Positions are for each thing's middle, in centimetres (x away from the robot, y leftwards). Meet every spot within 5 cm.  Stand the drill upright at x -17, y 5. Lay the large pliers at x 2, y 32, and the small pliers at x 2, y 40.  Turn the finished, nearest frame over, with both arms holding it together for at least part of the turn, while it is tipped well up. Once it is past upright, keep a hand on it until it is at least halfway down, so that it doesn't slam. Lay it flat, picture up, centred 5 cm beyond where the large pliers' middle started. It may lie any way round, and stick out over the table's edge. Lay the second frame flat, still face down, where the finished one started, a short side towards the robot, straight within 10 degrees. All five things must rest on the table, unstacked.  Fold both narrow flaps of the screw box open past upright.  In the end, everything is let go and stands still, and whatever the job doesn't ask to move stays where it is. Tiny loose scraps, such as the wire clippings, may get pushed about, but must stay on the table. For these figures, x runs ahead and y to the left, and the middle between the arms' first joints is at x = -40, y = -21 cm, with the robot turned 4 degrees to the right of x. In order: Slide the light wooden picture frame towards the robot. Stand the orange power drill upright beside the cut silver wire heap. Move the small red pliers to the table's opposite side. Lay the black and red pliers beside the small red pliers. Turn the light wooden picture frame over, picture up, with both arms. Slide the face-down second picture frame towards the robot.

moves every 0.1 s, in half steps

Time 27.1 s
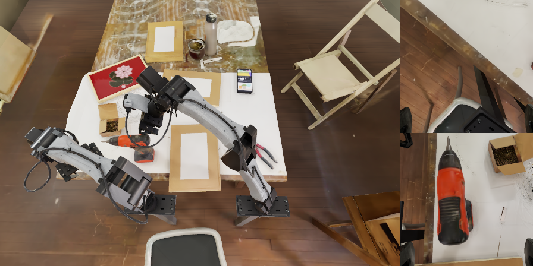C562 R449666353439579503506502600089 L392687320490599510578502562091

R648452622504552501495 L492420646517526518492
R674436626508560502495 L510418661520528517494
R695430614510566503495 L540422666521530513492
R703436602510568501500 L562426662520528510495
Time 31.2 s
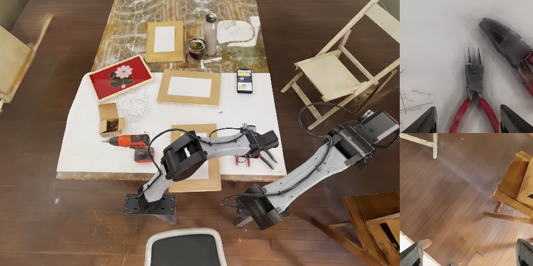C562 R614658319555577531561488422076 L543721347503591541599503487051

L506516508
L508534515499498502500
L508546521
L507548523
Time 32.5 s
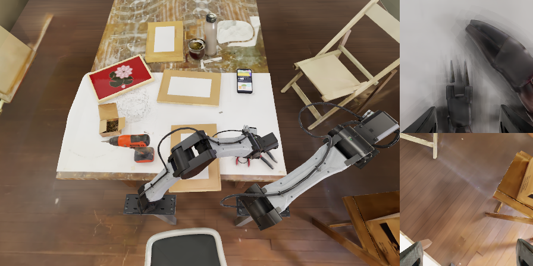C562 R614658319555577531561488422076 L547731351504590543599501488051

L488518505496500505460
L489516503497498503460
L490516497495500503471
L492516493495500503482
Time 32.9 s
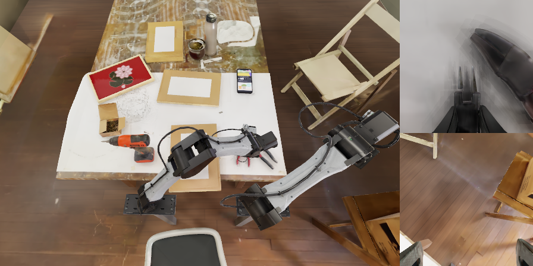C562 R614658319555577531561488422076 L546731352504590543599502488019

L492516491495500503483
L492516491495500503483
L492516493495500503490
L492516491495500503490
L492516491495500503490
L492518491495500503490
L492516493495500503490
L492518493495500503490
L492504491495500503490
L492492491495500503490
L488458490
L487422488
L479394481
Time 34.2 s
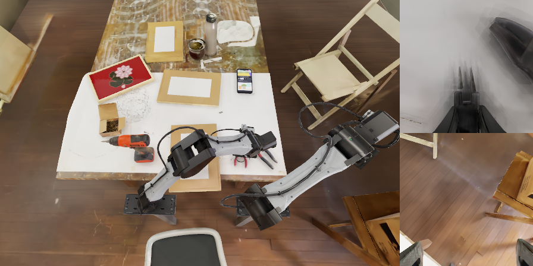C562 R614658319555577531561488422076 L541730350496592539599510488018

L484364478502500488490
L498358485507500479490
L506370489509500478490
L509406492508500482490
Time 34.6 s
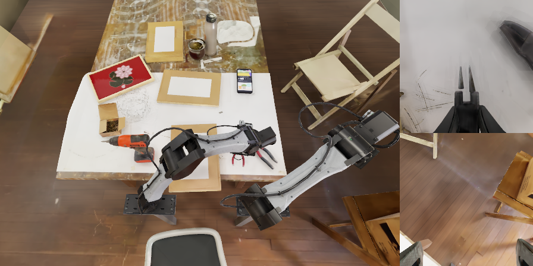C562 R614658319555577531561488422076 L538719349497592539599509488018

L509432492507500485490
L513440493507500485490
L513440493507500485490
L513440493507500485490
L513440493507500485490
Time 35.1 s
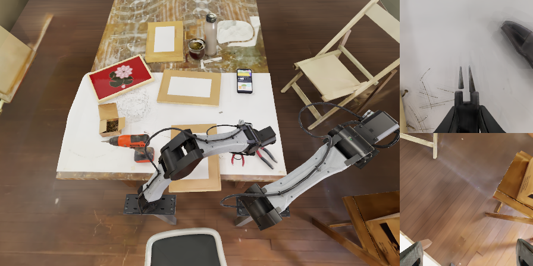C562 R614658319555577531561488422076 L537717349497592539599508488018

L509444497506500487490
L508458496503500490490
L507476498502500494490
L506492500
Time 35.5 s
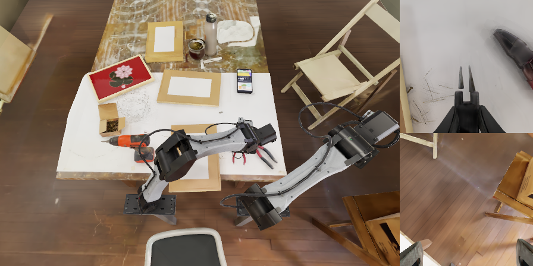C562 R614658319555577531561488422076 L538712348501591541599504489018

L508494501
L506494500
L506496502
L504498501
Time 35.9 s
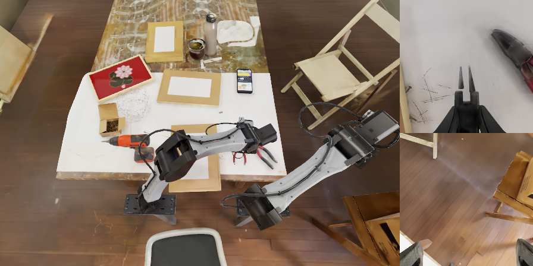C562 R614658319555577531561488422076 L538711348501591541599503489018

hold
hold
hold
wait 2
L493482508
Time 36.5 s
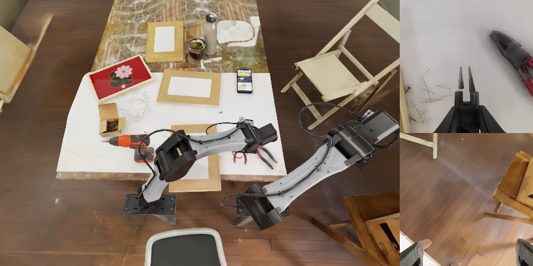C562 R614658319555577531561488422076 L538710348502591541599503489018

L487462515
L471422531
L454388546
L425360564502502494490
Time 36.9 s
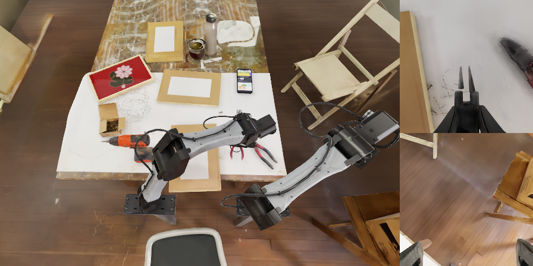C562 R614658319555577531561488422076 L533699352499592539599506490018

L406348571502506492490
L383364570502510494490
L372384567501514496490
L355412561500516500490
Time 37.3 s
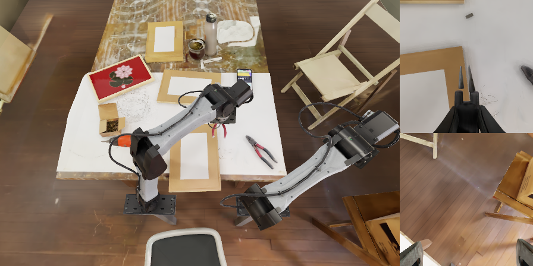C562 R614658319555577531561488422076 L512676364502591541600501492018

L347430559500518500490
L339448552501516503490
L335464544499514504490
L332486535496508507490
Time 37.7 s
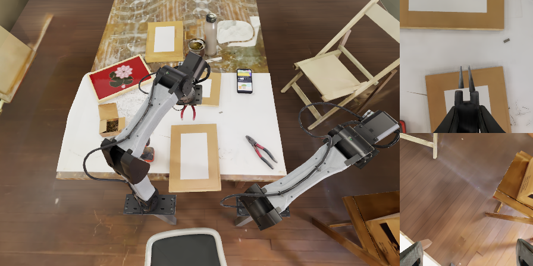C562 R614658319555577531561488422076 L483663375503589545600499494018

L330500532494502506490
L327510523492496506490
L328514515492490504490
L327516504493486502490
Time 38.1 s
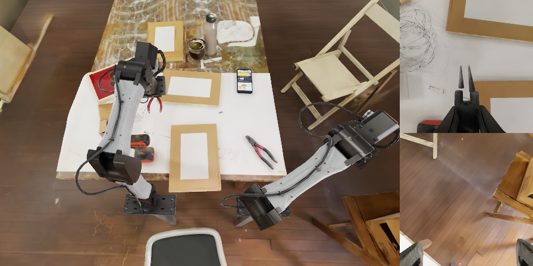C562 R614658319555577531561488422076 L451661381495589545600501507018

L329518498494482500490
L327516496494482500490
L329514496494484498490
L328512506494488498490
